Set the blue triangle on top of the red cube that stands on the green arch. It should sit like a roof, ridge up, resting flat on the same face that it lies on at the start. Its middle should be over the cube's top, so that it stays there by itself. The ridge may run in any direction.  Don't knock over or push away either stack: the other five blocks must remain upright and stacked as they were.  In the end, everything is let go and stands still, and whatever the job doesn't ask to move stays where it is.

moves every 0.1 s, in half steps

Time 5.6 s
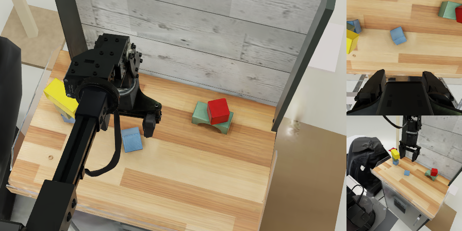C568 R486682321502599484402505519056

R501528509506488502500
R502554516510476502500
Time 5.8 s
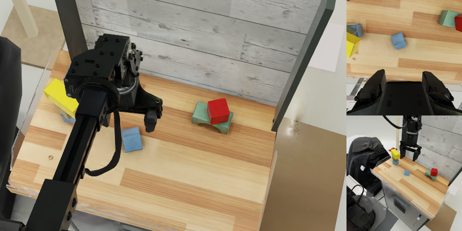C568 R486684324503599490401505513056

R501542507504484501500
R499544502503484503500
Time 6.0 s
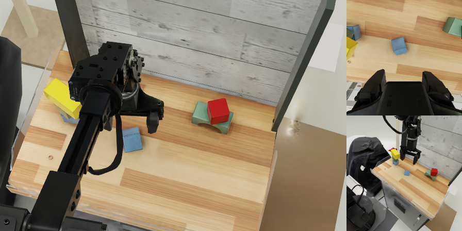C568 R487688325503600491400504506056

R499544508509478504500
R498546506507480503500
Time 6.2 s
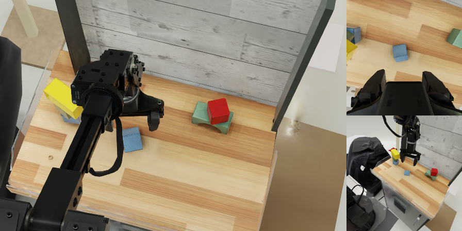C568 R487692326503600495400503499056

R497530501502490501500
R496524499501492503500
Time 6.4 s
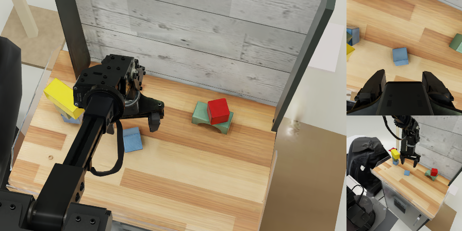C568 R487696327503600497400503494056

R496524499503490503500
R496524499504490501500
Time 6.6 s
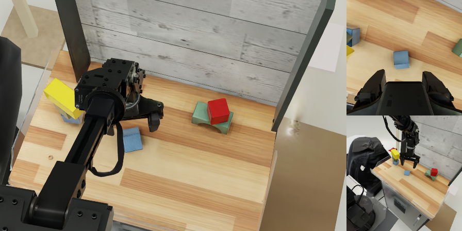C568 R486697328502600498400502491056

R498520499504492501500
R499516497502492501500
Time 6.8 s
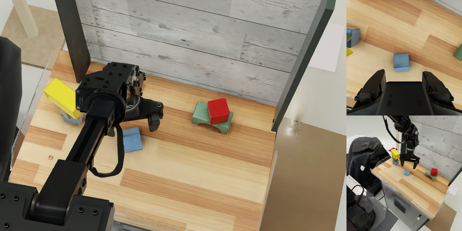C568 R486700328502600500401502487056

R500512496
R498512495499496502500
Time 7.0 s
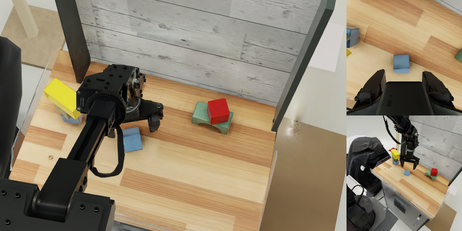C568 R486701328502600501401502485056

R497512497502494501500
R497516497502494501500
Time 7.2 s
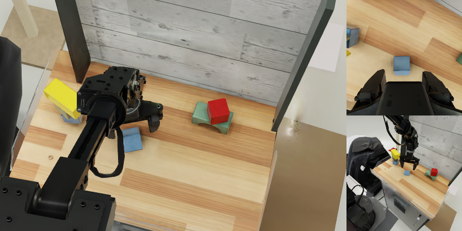C568 R486702329502600502402502482056

R498510495
R499504493
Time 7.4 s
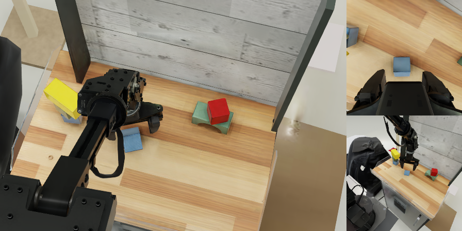C568 R486703329502600502402502481056

R500500496
R500500496
R498500495
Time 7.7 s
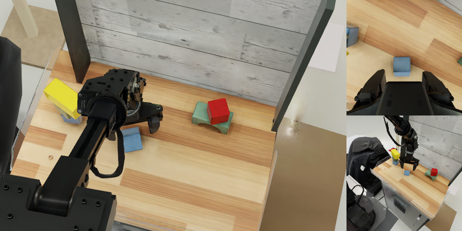C568 R486703328502600501402502481056

R498500495
hold
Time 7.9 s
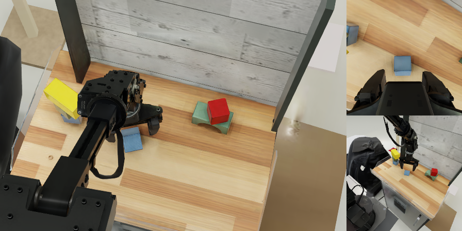C568 R486703328502600501402502481056

hold
hold
R498512499501502503500
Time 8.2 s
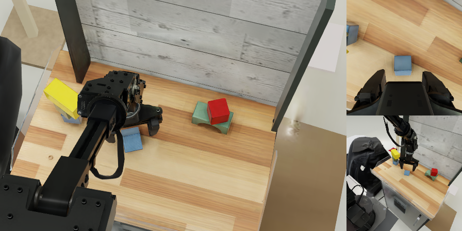C568 R486704328501600501402501482056

R499522502
R500522500
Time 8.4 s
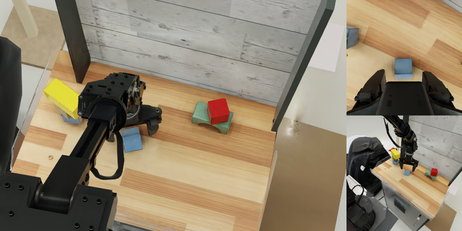C568 R485705328501600503402501482056

R499522497
R499520497
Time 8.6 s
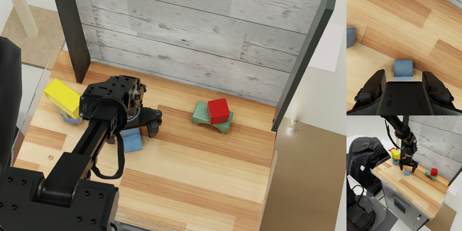C568 R485707328501600503402501482056

R499514497
R499512497
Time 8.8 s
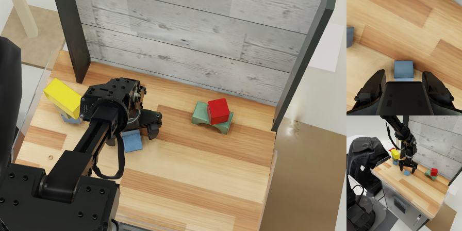C568 R485708328501600502402501482056

R498514499
R500518500
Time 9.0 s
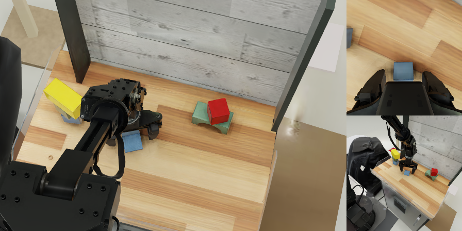C568 R485710328501600503402501482056

R499512497
R501506498497500501460
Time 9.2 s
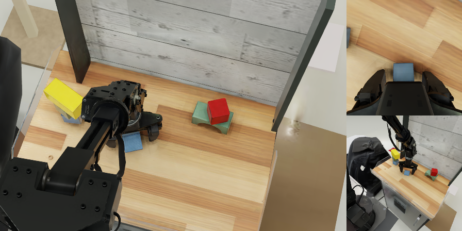C568 R485710328501600502402501482056

R501502498497500501460
R501502498499500502460
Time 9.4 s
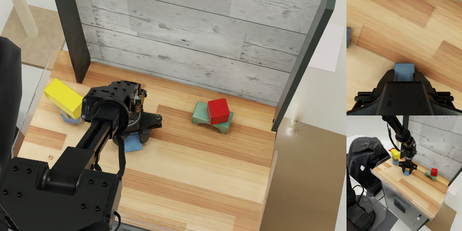C568 R485711328500600502402500482028

R500502500499500502473
R500500500498500499473
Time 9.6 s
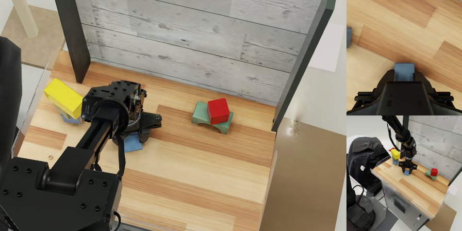C568 R485711328500600502402500482028

R501500498498500499473
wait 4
R509472506503500499490
R516442513504502500490
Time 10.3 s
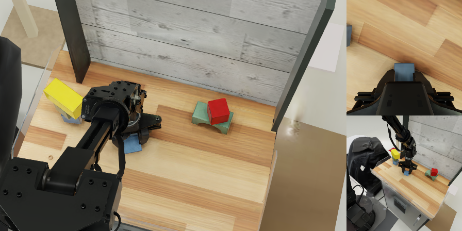C568 R485710327499600499402499482028

R542428513
R567416521507500499490
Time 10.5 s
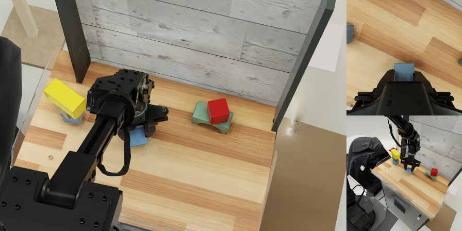C568 R488704328499600499402499482028

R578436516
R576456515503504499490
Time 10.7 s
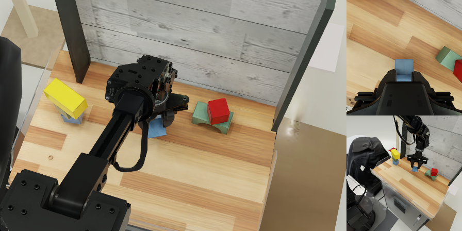C568 R497697330499600501402499482015

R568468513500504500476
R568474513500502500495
